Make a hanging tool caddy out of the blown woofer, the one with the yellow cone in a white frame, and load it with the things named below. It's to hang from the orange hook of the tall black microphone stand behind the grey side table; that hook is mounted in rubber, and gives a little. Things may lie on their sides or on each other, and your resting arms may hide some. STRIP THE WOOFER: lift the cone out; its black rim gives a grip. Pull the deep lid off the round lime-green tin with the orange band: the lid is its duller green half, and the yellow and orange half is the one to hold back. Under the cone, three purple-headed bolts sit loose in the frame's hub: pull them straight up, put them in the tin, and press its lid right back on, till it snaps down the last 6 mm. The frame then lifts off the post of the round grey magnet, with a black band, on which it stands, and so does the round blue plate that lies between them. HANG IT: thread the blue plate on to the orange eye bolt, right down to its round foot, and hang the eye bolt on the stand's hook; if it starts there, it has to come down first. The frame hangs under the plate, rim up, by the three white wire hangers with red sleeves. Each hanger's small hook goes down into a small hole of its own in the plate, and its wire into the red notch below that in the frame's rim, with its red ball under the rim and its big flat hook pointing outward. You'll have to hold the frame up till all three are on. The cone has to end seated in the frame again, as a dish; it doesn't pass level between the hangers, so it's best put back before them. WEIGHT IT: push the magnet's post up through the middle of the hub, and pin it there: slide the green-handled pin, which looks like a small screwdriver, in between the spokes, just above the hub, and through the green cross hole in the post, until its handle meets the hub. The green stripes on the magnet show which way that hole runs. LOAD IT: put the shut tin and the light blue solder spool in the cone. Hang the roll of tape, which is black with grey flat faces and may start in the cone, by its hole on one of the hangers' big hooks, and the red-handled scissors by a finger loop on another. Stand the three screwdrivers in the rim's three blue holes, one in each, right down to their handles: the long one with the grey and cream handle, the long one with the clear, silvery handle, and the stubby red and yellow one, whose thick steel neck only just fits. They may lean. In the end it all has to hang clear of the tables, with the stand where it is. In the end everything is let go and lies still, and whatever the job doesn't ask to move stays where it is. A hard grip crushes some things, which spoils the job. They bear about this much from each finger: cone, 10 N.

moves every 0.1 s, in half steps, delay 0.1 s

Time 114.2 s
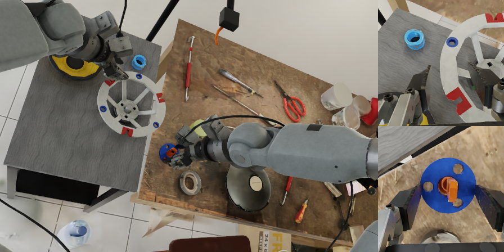C557 R594725316481597512561502579062e650574279 L552708365561576522539495408041e446615291

R501518502
R501518502
R501514502
R502512503
R502510503
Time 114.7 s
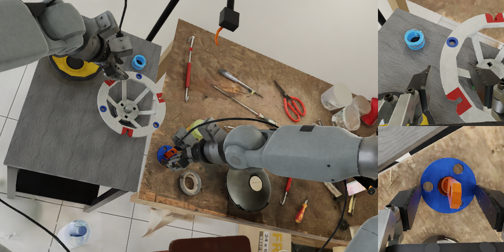C557 R594729316481597512561502579062e649577281 L552708365561576522539495408041e446615291

R503510501
R503510501
R501510502
R501506502
hold
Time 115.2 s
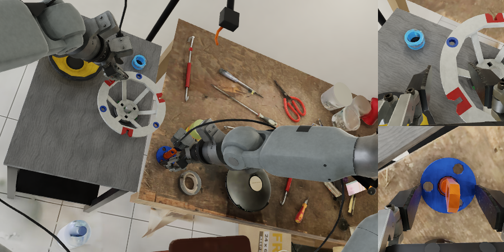C557 R594731316481597512561502579062e649579282 L552708365561576522539495408041e446615291

hold
hold
R501502502500500500515
R501502502500500500515
R501500502500500500513
hold
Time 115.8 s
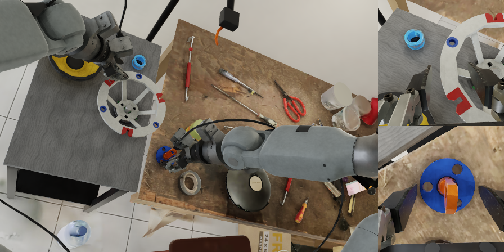C557 R594731316481597513561502579073e649579282 L552708365561576522539495408041e446615291

hold
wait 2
R500482500
R500466500
R500456500
R500456500
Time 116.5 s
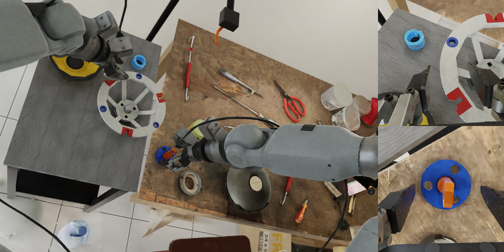C557 R595727317481597512561502579075e649576280 L552708365561576522539495408041e446615291

R498472501
R498490501
R500500496
R500500496
hold
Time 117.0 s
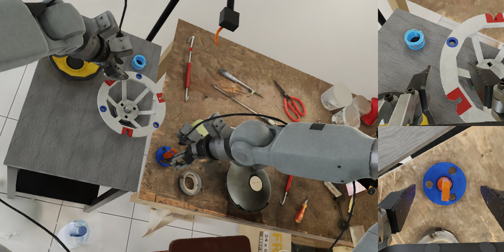C557 R594722317481597513561501579075e650572278 L552708365561576522539495408041e446615291

hold
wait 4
R497504499500502500460
R497508499500504500460
R495510499499504503461
R495508499499502503480
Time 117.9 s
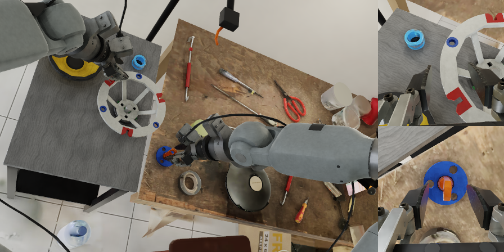C557 R594723316481597513563502578041e650573278 L552708365561576522539495408041e446615291

R496504500501502502465
R497502502500500500471
R498502501500500500484
R497502499500500500495
R499502498500500500495
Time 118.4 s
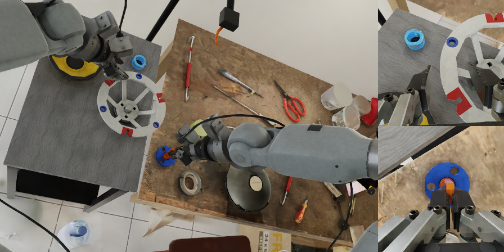C557 R594724317481597513563502577006e650573278 L552708365561576522539495408041e446615291

R500502500500500500495
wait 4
R498474501
R498446501
R500448523503512501495
R502466538503524501495
R506486545502532499495
R507492557502534499495
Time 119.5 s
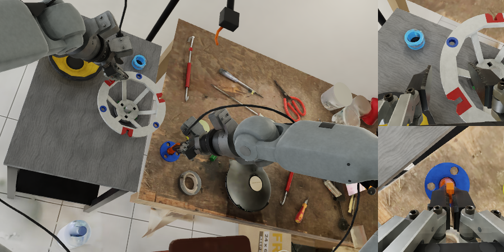C557 R594716320482597515573503569006e651569275 L552708365561576522539495408041e446615291

R505496558502534499495
R505496558503536501495
R505496558503536501495
R506496560502536499495
R503496559502536499495
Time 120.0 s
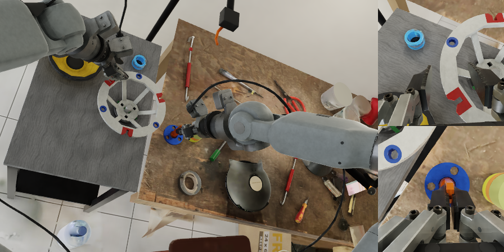C557 R597716333489597519591502541006e649572278 L552708365561576522539495408041e446615291

R504496561503536501495
R506496560503536501495
R506496560502536499495
R503498559502534499495e516546514
R505498558503534501495e526556512
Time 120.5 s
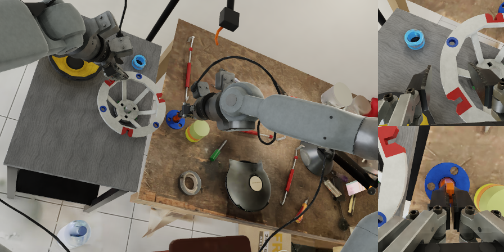C557 R599716346497597522600501508006e645576283 L552708365561576522539495408041e446615291

R500506542502528503495
R497510534501518502495
R498520520500510500495e519550507
R501524513e530560503
R498530504
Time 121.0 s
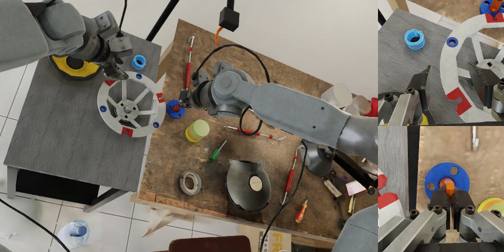C557 R600720354501597523600501490006e649588286 L552708365561576522539495408041e446615291

R495530503
R499516505503500501521e514532501
R499504503500500500521e517524497
R499500498498502501517
R495496503501500502505
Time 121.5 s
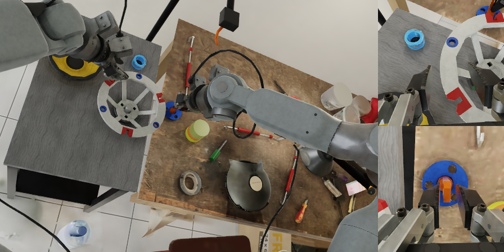C557 R600725354501597523599501490023e652596286 L552708365561576522539495408041e446615291

R499498503
hold
hold
R500472500
R499448498
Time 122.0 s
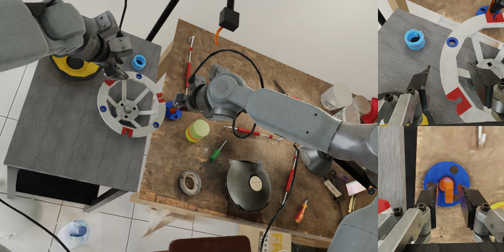C557 R600724354501597523599502490025e653596285 L552708365561576522539495408041e446615291

R497432499e532492476
R496434498e538504474
R493462497
R493486500
hold
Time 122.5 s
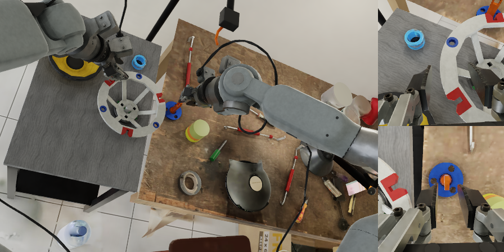C557 R600712354500597523599502490025e659594281 L552708365561576522539495408041e446615291

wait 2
R502470499
R502442499
R506438494511494498500e535494469
R512454481518490496500e554508458
R517484455524490497500
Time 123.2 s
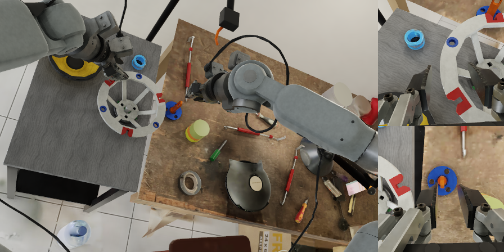C557 R602702353502596528600501492025e663592277 L552708365561576522539495408041e446615291

R520498448530490496500
R528512438533498496500
R528518438534504498500
R530522435529510498500
R530522435526514501500
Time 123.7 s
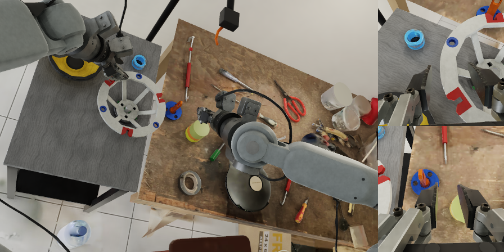C557 R610701343506582557600499491025e676596264 L552708365561576522539495408041e446615291

R531518436527518502500
R533520435525520503500
R531524436522524505500
R534528440518528506500
R532536445514528508500e501576502
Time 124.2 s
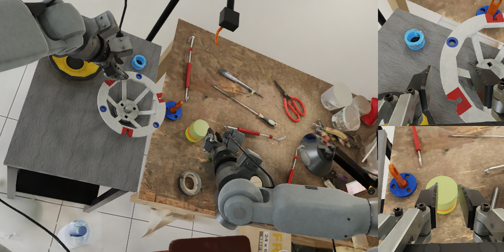C557 R621703330518565574596506471025e680607260 L552708365561576522539495408041e446615291

R532542452514530508500e502590496
R534548460509532506500
R525546471505526504500
R522536482504518507500e536636378
R519524481501516502500e523662338
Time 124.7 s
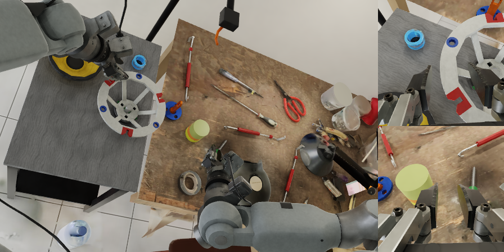C557 R628712321531558575586515452025e681630254 L552708365561576522539495408041e446615291

R511516487500512500500
R517516485501516502500e476620376
R520522483499518503500
R516524483498516504500
R514518489499512503500
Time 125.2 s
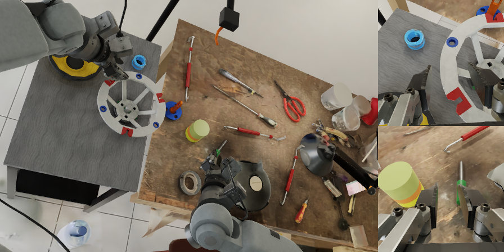C557 R631715319539558572581516443025e680660224 L552708365561576522539495408041e446615291

R511514491501508502500e483528468
R508512493501506502500
R504512495501506502500
R505508497500506500500e480526475
R506508494500506500500e478528471
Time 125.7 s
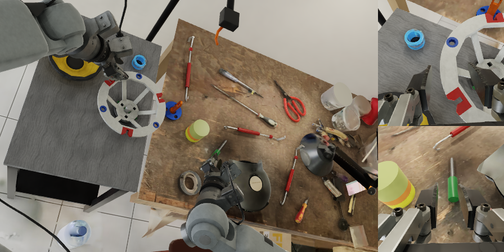C557 R633718317543557570577518438025e675667217 L552708365561576522539495408041e446615291

R507508496
R502506499
Re493508492
Re493508492
hold
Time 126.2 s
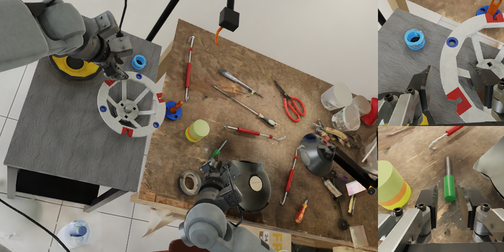C557 R634719316545557569575518436025e673671213 L552708365561576522539495408041e446615291

hold
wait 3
R504518507
R506534510
R510538508
R509532506e480520479
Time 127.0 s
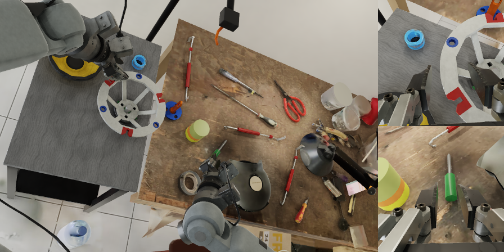C557 R635723318544557569575518437025e672672212 L552708365561576522539495408041e446615291

R506524506e477522474
R507522500
R507514503
R504510502
R502510503e481516481
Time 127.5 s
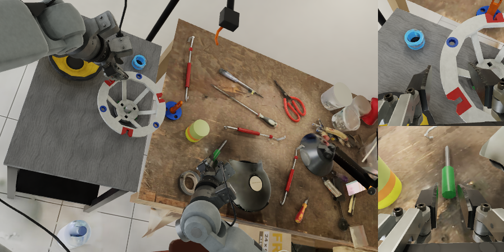C557 R636728319545557569575518437025e669675209 L552708365561576522539495408041e446615291

R502510503e478518476
R504512500
R505510501
R504508502
R503504501500502500474e487510487
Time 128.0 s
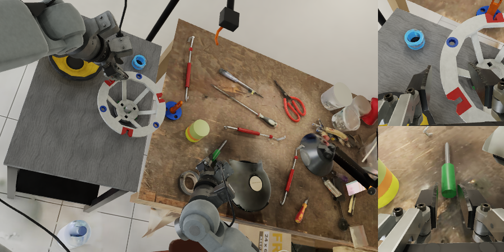C557 R636730320545557569575518437025e666677206 L552708365561576522539495408041e446615291

R500502500501502502474e487510487
R499502498499500503484
R502502499500500500484
R501502497500500500484
hold
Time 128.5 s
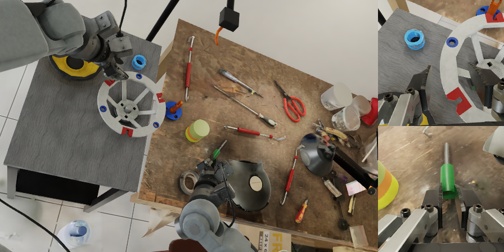C557 R636730321545557569575518436016e665678204 L552708365561576522539495408041e445615291

hold
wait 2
R499472498 L502474499500496500500
R500444500 L502450496
R495430508504492495490 L513454487499486503540
R491434508509482492490e518480480 L518476475499474505540
